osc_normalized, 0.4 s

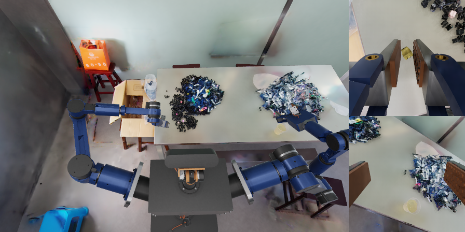R 321 -505 383, 80 -1 -60, 29 -87 40, 75. L 410 121 69, 40 -10 -91, -26 -97 0, 14. Camera -177 42 1191, 50 1 -86, -1 -100 -2

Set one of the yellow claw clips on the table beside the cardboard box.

[0.000, 0.000, 0.000, 0.000, 0.000, 0.000, -1.00, -0.141, 0.070, -0.224, 0.000, 0.000, 0.000, 1.00]
